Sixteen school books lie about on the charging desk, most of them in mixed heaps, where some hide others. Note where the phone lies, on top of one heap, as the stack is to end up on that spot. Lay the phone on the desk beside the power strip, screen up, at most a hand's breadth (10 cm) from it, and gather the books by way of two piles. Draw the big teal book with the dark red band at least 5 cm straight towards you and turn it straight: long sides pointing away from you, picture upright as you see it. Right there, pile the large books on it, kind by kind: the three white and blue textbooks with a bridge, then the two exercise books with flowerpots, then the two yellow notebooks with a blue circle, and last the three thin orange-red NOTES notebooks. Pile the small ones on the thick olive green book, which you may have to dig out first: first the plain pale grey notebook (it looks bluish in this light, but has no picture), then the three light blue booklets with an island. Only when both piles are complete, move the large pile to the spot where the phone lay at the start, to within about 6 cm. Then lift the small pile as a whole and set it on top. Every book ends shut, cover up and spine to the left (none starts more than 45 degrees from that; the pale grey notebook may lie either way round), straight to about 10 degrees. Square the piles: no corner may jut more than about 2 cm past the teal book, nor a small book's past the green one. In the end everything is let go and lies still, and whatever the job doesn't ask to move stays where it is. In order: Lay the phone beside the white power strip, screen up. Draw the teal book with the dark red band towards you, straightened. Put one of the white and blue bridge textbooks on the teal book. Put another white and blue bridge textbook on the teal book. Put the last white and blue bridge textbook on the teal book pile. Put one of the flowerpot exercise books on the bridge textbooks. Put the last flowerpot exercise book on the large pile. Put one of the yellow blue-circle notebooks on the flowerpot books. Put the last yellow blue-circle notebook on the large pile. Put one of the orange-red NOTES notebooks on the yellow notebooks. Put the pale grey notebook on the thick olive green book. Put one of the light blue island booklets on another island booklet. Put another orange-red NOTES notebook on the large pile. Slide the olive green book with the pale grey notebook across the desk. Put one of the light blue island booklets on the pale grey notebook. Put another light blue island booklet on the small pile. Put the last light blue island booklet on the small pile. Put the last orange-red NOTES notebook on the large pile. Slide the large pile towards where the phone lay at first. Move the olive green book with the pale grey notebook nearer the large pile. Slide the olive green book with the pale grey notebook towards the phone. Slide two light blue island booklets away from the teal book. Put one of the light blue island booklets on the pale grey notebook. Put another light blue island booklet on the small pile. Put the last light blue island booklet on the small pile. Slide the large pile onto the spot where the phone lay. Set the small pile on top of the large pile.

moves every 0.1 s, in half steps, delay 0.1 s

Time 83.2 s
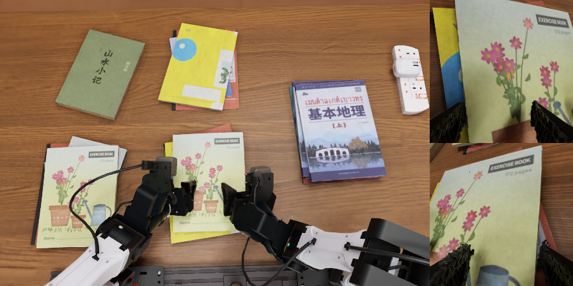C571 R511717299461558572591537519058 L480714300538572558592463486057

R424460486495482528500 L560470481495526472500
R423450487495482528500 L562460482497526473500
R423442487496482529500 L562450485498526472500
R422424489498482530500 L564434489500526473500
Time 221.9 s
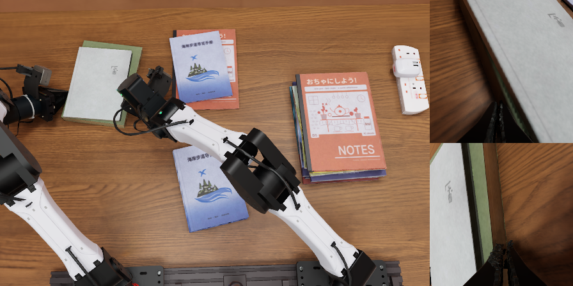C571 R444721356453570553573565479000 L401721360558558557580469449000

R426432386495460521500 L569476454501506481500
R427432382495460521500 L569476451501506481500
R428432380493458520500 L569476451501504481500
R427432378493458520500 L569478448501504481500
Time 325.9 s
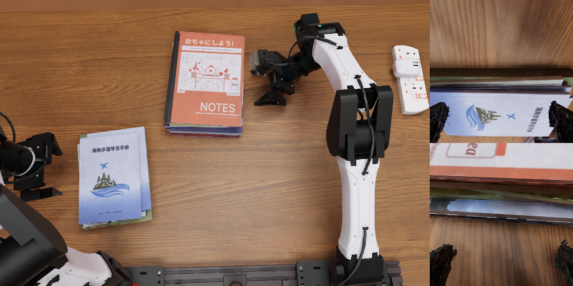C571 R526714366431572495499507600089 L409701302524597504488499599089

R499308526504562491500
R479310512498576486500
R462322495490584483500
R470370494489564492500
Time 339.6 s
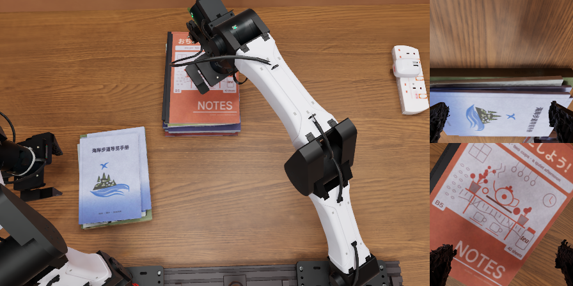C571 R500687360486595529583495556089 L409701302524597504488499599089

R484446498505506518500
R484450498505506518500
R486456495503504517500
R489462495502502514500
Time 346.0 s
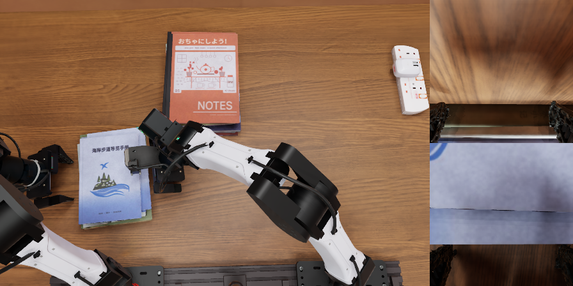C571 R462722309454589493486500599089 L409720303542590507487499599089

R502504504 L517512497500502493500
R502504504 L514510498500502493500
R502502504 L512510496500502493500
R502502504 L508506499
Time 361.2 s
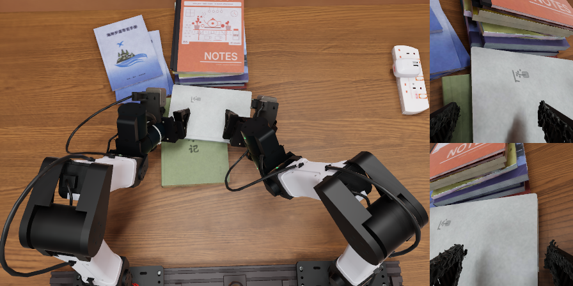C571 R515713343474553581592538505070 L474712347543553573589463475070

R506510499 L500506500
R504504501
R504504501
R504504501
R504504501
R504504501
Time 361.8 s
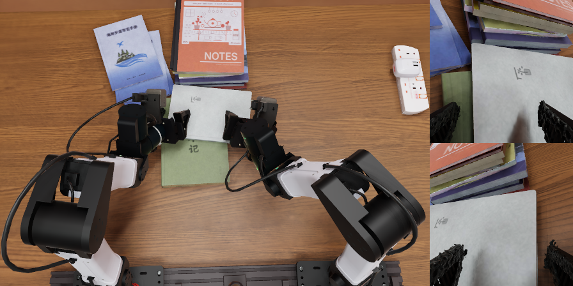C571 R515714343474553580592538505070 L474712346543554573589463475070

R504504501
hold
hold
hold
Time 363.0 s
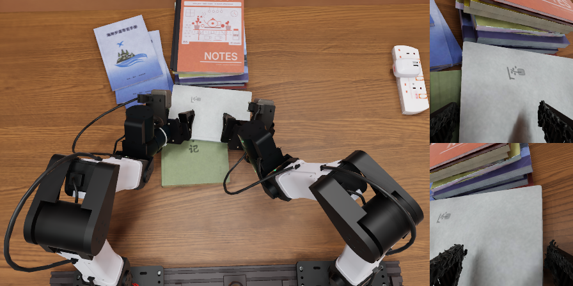C571 R514714342473554580593537506070 L477712346542554573590463476070

R428474484498476520500 L562490468495528482500
R428466481498478520500 L559482466497528483500
R427458478499478522500 L555472463498528482500
R421448466501478523500 L549466451500528483500
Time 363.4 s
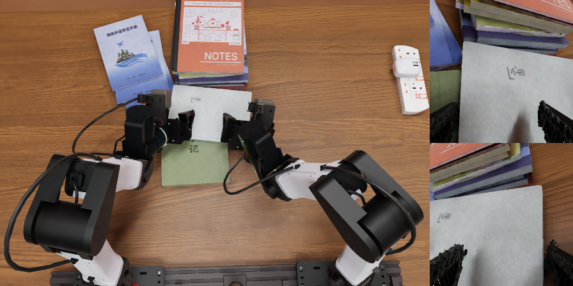C571 R513714342473554580592538506070 L477712346542554573590463477070

R416442453502480521500 L543458442503530482500
R413442446501486523500 L540462443503536482500
R413442446503492524500 L541464453503544482500
R419440452503500527500 L546466459505552482500
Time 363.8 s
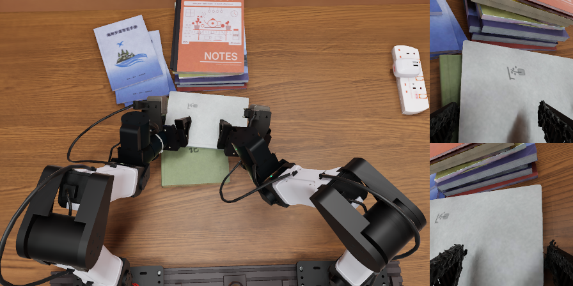C571 R510714336475556579593536504070 L474712341542556571590461478070

R422440457505504528500 L550468460505558482500
R426438463504510530500 L554470462505560482500
R427436465505512531500 L556470466507562480500
R428440471505514531500 L555470468507562480500
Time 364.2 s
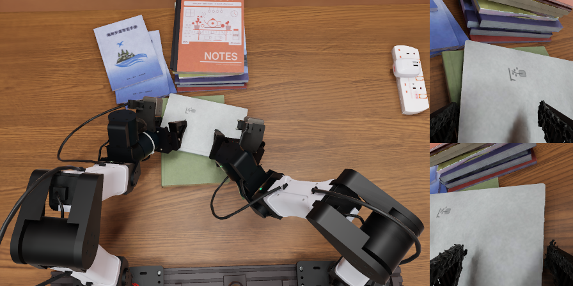C571 R508714328484557581594534495070 L473712339552556564585460465070

R428442476505518531500 L552470471507560480500
R429444479504518530500 L551470473507558480500
R429448482506520529500 L550470471508556479500
R433448487508520530500 L547470472508554479500
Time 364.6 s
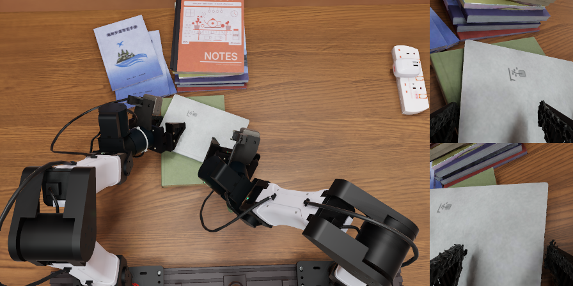C571 R506714323492558581593533485070 L473712339561556556579459455070

R434448490511520530500 L547470472508552479500
R437446492511520530500 L547468472508550479500
R437448492512520528500 L545468471508548479500
R439446493512520528500 L542468471509546477500
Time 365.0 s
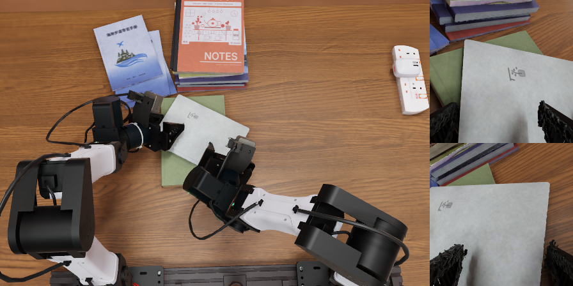C571 R504714319500559581591533476070 L473712338567557548573459446070

R440446495515520528500 L541468473509544477500
R442444496515520528500 L541468473509542477500
R445444498518520527500 L540468474509540477500
R446442501520520527500 L537466475509538477500
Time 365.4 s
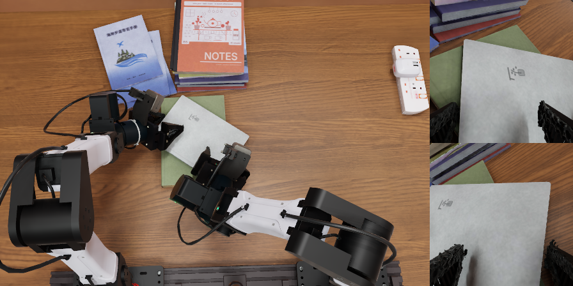C571 R502714316507559580589532468070 L473712338572556540567459438070

R447442502522520525500 L535466475509536477500
R447440502522520525500 L535468475509534477500
R449440503522520525500 L535468475507534476500
R449440503524518525500 L533468474507532476500
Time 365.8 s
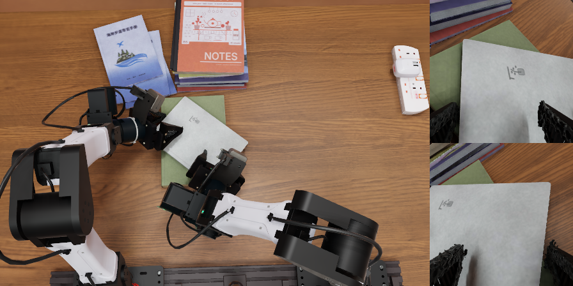C571 R500714313514558580587532462070 L473712338575557534561459433070

R449442503524516525500 L530468472507530476500
R448448500524514525500 L527474468506526477500
R450450499523512523500 L524478466505522476500
R453458504523508523500 L527486465502520477500
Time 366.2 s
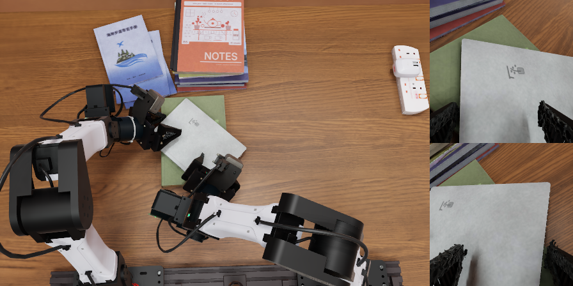C571 R498714310518558580584533457070 L472712336577556529556460428070

R457462506521506522500 L527494465499516477500
R469472505517504514500 L518496478502512484500
R476482500510502510500 L510496490504508491500
R481488496507500507500 L500498497505504496500
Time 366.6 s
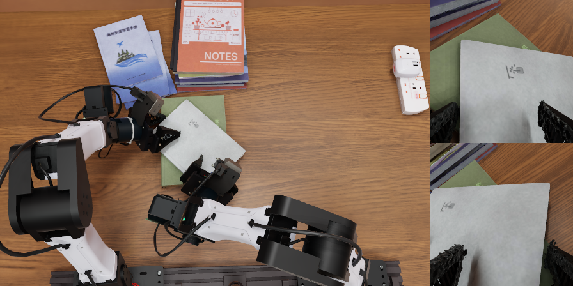C571 R498714310519556581583535456070 L472712336578555529555462426070

R487494491502498504500 L491500506506502499500
R489490485503498507500 L483492520510500500500
R492486480505498511500 L477484535517502500500
R488474479506500516500 L475466549524502500500
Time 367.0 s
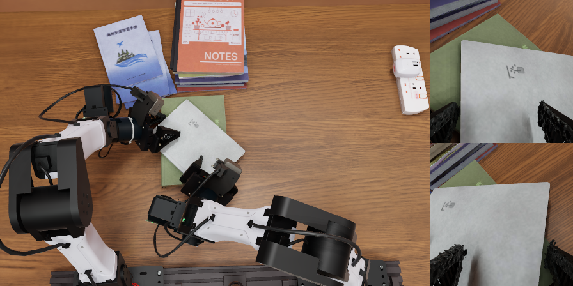C571 R498714309518556581583536457070 L472712337578555529554463425069

R485458482507500522500 L471450558530502502500
R475434490507500525500 L476424552530502502500
R471410496509500526500 L482408543530502502500
R495400494505500506500 L490410497502502497500
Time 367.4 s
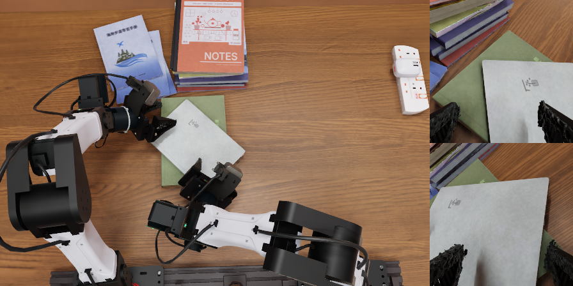C571 R497710308514557581580542457070 L470707343577554534555471422069

R518396488501500488500 L496412460480500493500
R511418491503500495500 L495430472489500495500
R491442496507500507500 L492446501508500496500
R484460498507500510500 L490458515514500498500
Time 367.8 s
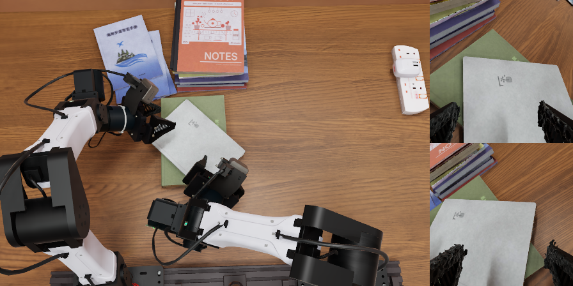C571 R501702306520557580583533456070 L470701337578557526554459426069

R484464498507500510500 L491464513512500496500
R483464500507500510500 L491464513512500496500
R484464498507498510500 L491464513512500496500
R487470501506498509500 L493466510512500496500
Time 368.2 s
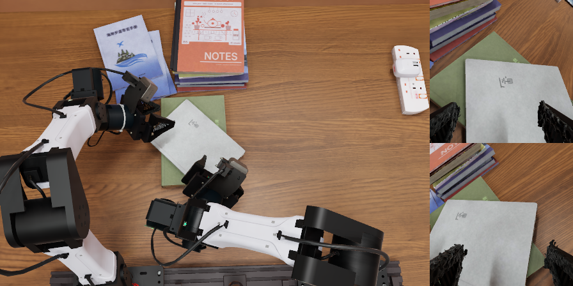C571 R499700306518557580583535456070 L469699338578556528555461426069

R493476503505500506500 L499474504510502497500
R496486502 L502486501505502496500
R499494502 L502496501
hold
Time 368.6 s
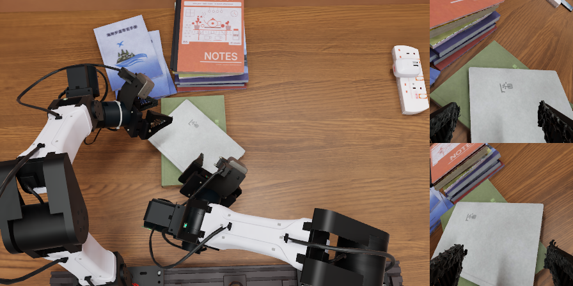C571 R499698306517556581582538457070 L469696339579554529553463424069

hold
hold
hold
R507502507496500499473 L494502491495498504473
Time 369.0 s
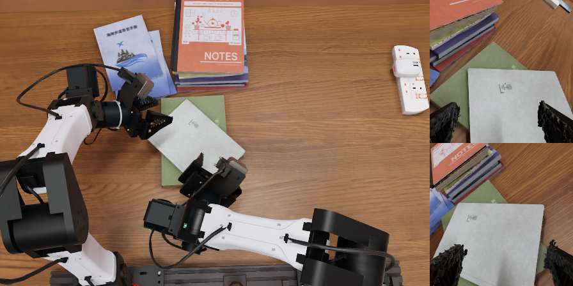C571 R499697306517556581582538457070 L469696339579554529553463424069

R515502518492498497473 L488504482490496507473
R517504522483496496487 L485504480481490513487
R523510523473492493500 L482504485476484520500
R524518522464486492500 L477506484468476529500
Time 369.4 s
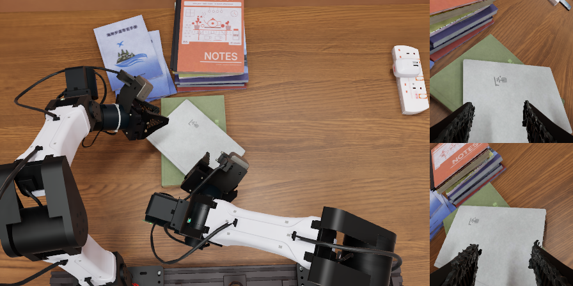C571 R500695309516559579582537456044 L468696335577559526556458429043

R523522519457480492500 L477508481460468536500
R526526518454474492500 L478512475460460540500
R525530517450468494500 L482514473462454544500
R523532516452460498500 L484516467463448545500
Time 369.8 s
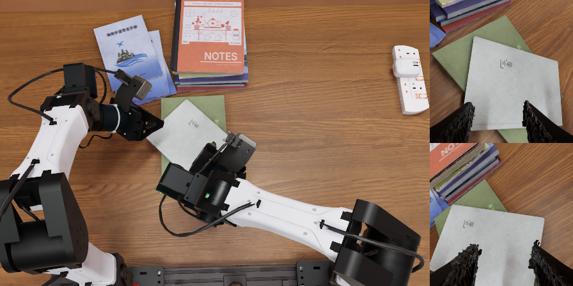C571 R504694315509573567585529456044 L465694332559576526575459448043

R521534515456454500500 L484524460463440545500
R519534511459446503500 L485532452467434543500
R515532510464442506500 L485536448472428544500
R510532510469438510500 L487534452481424541500
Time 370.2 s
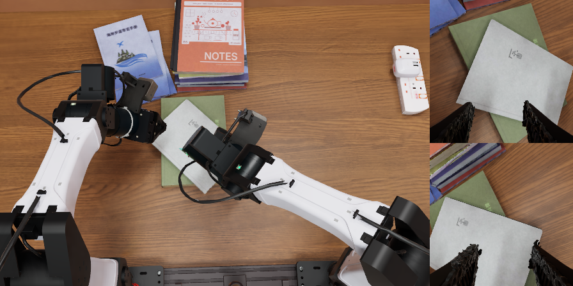C571 R508695321496582557590528466044 L466694327540587528590468471043

R506530509475434514500 L486530458492420539500
R501528508481432516500 L484526464505418535500
R497526508487430518500 L484524467511416532500
R489522509496428519500 L485522470520416527500
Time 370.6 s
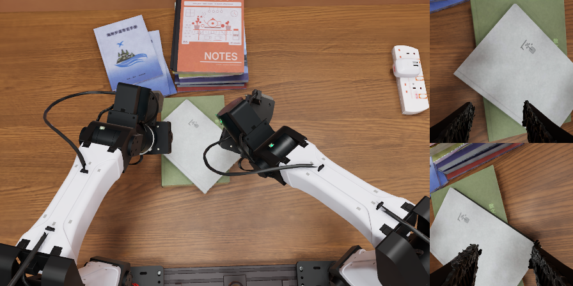C571 R511696328473584548593535491044 L470696321514591540599483503043

R484520508504428522500 L485518472528416522500
R477520505509428521500 L484516474536418515500
R472522502512430521500 L485510477544420511500
R466528500518432520500 L483508476548422505500
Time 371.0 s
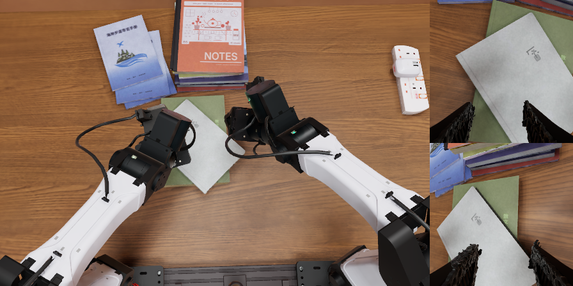C571 R509694334453575546588544518044 L474697318498584553595485528043

R465536495519434518500 L483504478553426501500
R466540489518440515500 L481502482554432496500
R469538485521444515500 L480498483556440493500
R473536483521452512500 L479500485551448494500
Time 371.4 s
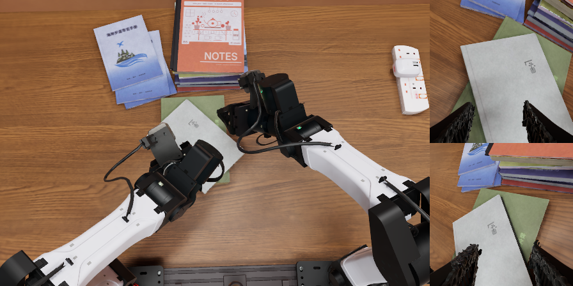C571 R504694338433560544574545550044 L477696315484568571582469548043

R478536479516458509500 L477504484545456495500
R478536482508466506500 L480504483536466498500
R479534488504474505500 L485506480526474501500
R485532490500482503500 L484506484519480504500
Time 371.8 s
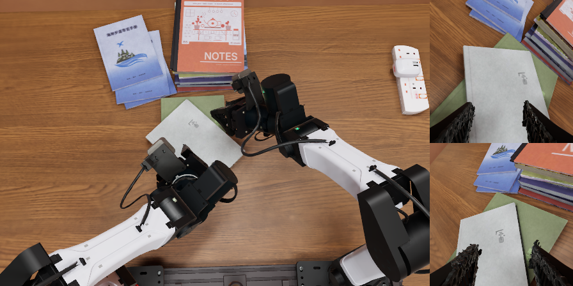C571 R501696338427555540566543562044 L478696313479559578574458552043

R491526489498486503500 L481506489513486506500
R494520488496488502500 L477506491510488510500
R494520488496490502500 L480508491506492512500
R495520489495490504500 L481510492506494512500
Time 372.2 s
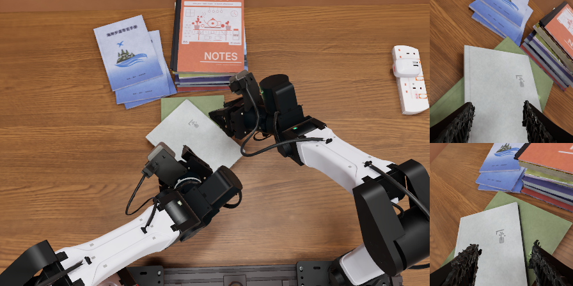C571 R500696338426555539565542563044 L478695313477557579571454554043

R495520489495490504500 L481510492506494512500
R497516490496492502500 L483508493505494511500
R499510494 L488502496505496506500
R502506497 L494500498
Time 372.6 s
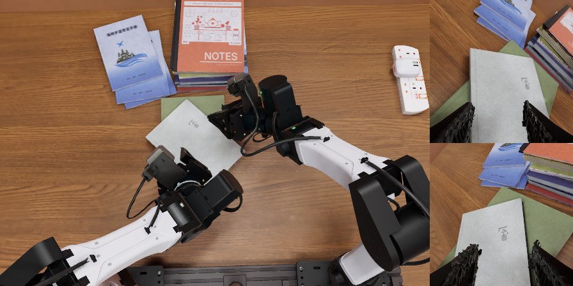C571 R499698337424554535562544566044 L476697312472554579572457555043

R503506500 L496502499
R503506500
R501506498
R501504498
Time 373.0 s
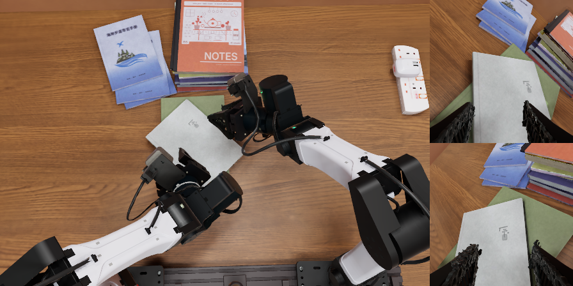C571 R499698337424554535561544566044 L476696312472553580572456555043

R501504498
R501504498
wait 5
R498520499 L498522506
R498542496 L496542512
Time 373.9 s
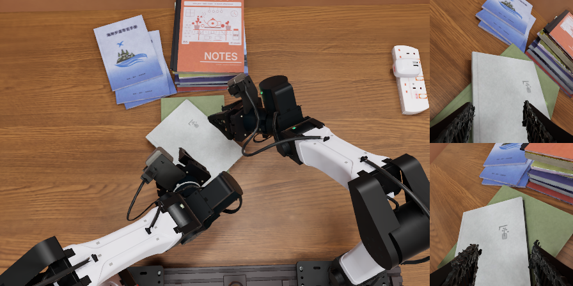C571 R499699337423554535561544566044 L477697312473553581571454554043

R497564493 L490562510495502504500
R499574492 L486570510491500506500
R499562494 L487560505491500506500
R499548494 L492550501494500505500
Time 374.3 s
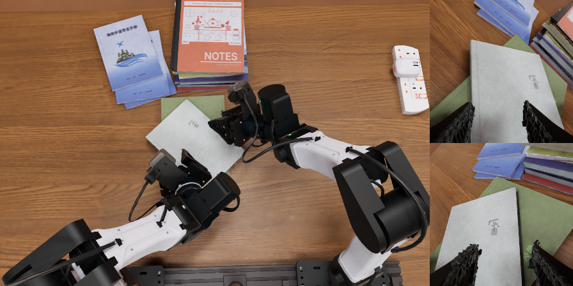C571 R500711337424554536562543566044 L476708314473553580572456554043

R497530498 L494532501
R497520498 L493522503
R497514498 L493516503
R497514498 L493514503
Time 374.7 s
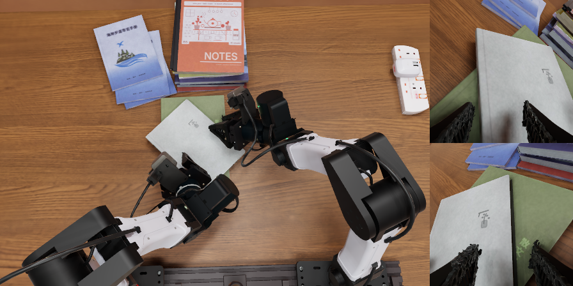C571 R500714337424554536562543565044 L476712314473553580572456553043

R497510498 L494512501
R497506498 L493506503
R497502498 L495502504
R496502499 L495502504
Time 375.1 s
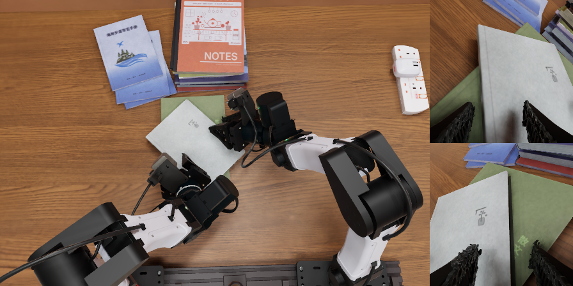C571 R500715337424555536562544565044 L476713314473554580573457554043

R496502499 L495502504
R496502499 L495502504
R496500499 L496502502
R496498499
R496498499
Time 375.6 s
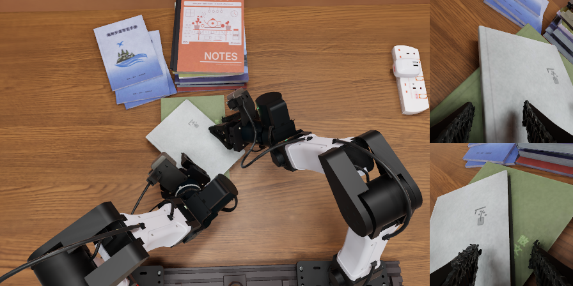C571 R500715337424555536562543565044 L476713314472554580572457554043

hold
hold
hold
hold
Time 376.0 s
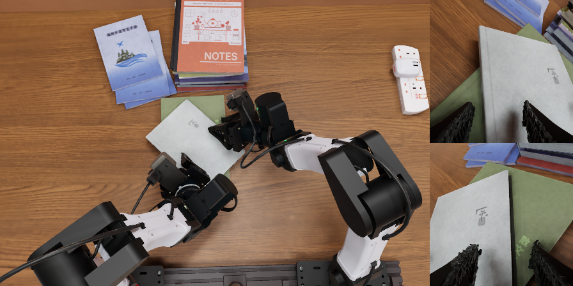C571 R499715336424555536562544565044 L475713314472554579572457554043

R491500491499502502500 L514500500
R483502483496502502500 L528500502
R479504471493496503500 L534498504499502494500
R483504466491492506500 L537494507501502488500
R484500464490488507500 L543492506503504482500
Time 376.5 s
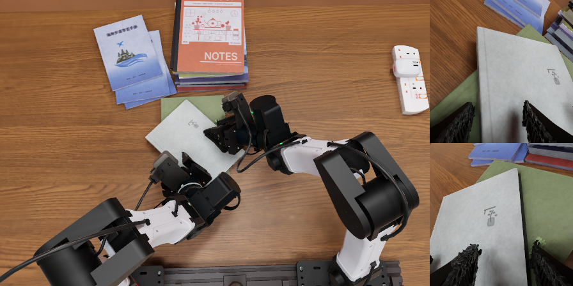C571 R496715334423554535561545565044 L476713315470554579573459555043

R478500455489482509500 L549488507504506481500
R473498444485478511500 L554484511503506478500
R468498434482472515500 L560482513506506475500
R468488438485474514500 L558476514506508475500
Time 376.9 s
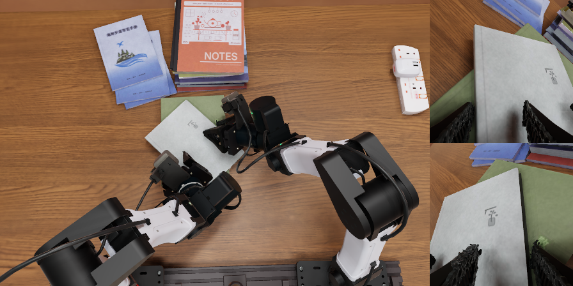C571 R496715334423554534561546565044 L476713315470554579572459556043

R468478441487476515500 L557470516506510475500
R468470441488478516500 L557468516506514475500
R468464441491482516500 L558464519507518473500
R467464440491484516500 L555464522507524473500
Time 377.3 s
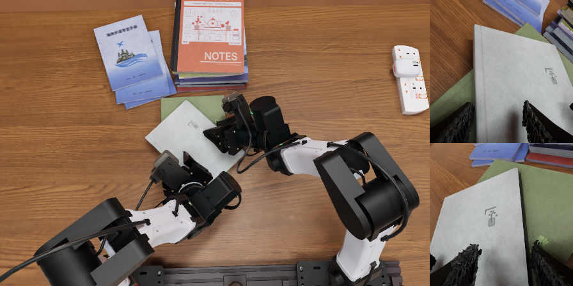C571 R497715334424554536563546563044 L477713315472554579573458554043

R461462441493486517500 L551462521507528476500
R456460442493486517500 L548462522507532480500
R454458441493486517500 L550462523505534482500
R453456442493488520500 L550460526507538483500
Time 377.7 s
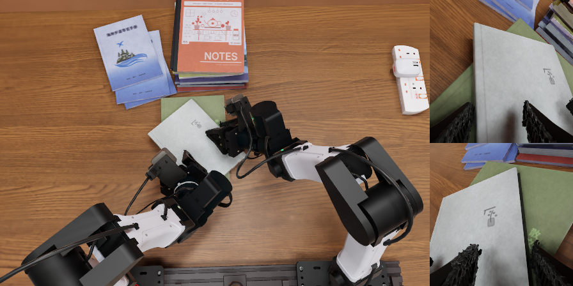C571 R498715333428555542569546556044 L476713317482555582576455547043

R452454444495488521500 L552460524507540483500
R449456444496490519500 L554462524507544483500
R448454446496490519500 L557462523507546483500
R448452449496492519500 L560462523507550483500
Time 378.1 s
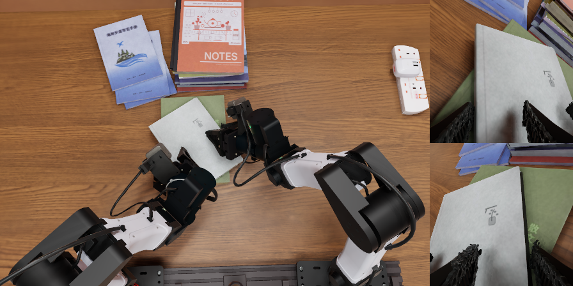C571 R498715332432555548573546551044 L474712318489554583580455539043

R447450450496492519500 L563460522507552483500
R447450453498494520500 L565460522507554483500
R445448456499494522500 L568460518509554484500
R447448458499494522500 L571460518510556483500
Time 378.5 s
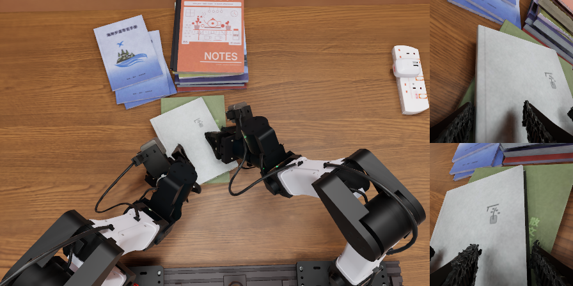C571 R498715331437555555578546543044 L472712321499555584585456530043

R447446460499494522500 L573460515510556483500
R445444464501494523500 L574460513508558481500
R444442465502494521500 L574460510508558481500
R443442467502496521500 L574462510508558481500
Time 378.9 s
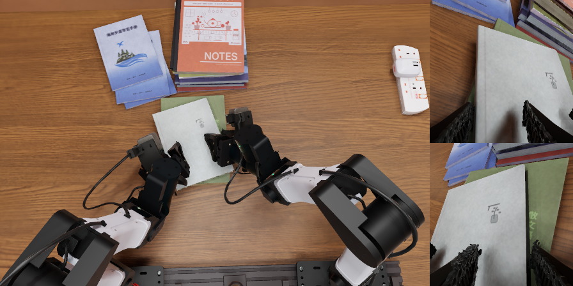C571 R497714330444556561582546534044 L471712323510556582588457519043

R444442468502496521500 L576464507510560483500
R446444469501496523500 L577464505510560483500
R446448469499496522500 L577468503508562481500
R444452468499498522500 L578472501505562482500
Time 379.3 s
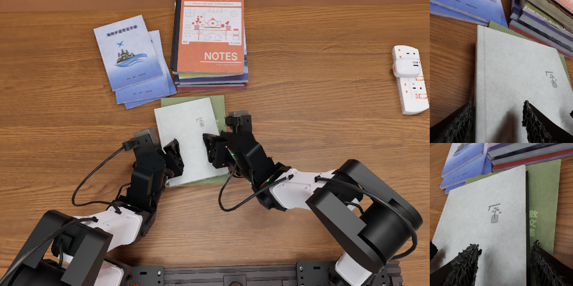C571 R497714329449555566585546527044 L470712325518555582590457509043

R442452471498498520500 L578472501505564482500
R444456475499500519500 L579472499505562482500
R445458481499502519500 L579470502507562480500
R443458484501500520500 L577472503505558482500
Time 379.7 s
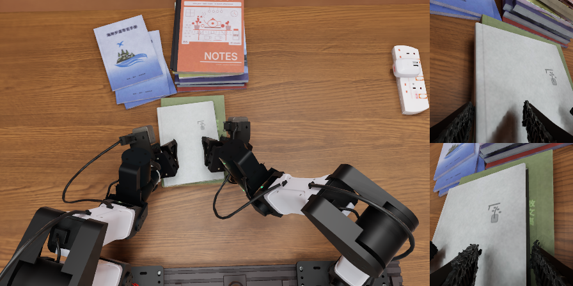C571 R497715327457556571587546517044 L469713325530556577590456497043

R440462485499498522500 L576476500505556482500
R439464486499494522500 L574478496505550482500
R438468488499490522500 L573480493505546482500
R460478494501494513500 L555486495504532488500
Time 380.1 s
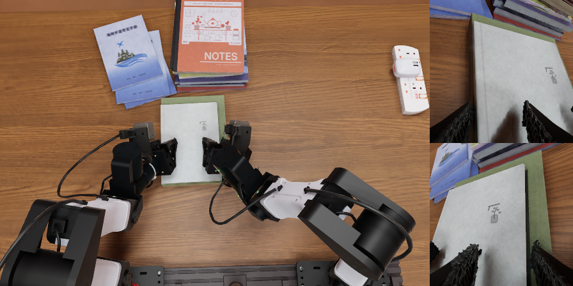C571 R497715326461556574588546511044 L469714327536555575589456489043

R481490499502498504500 L537492499502520494500
R499494504503502500500 L520494502502510497500
R515500510505508496500 L504498508502504501500
R525496510505506496500 L496486512506504499500
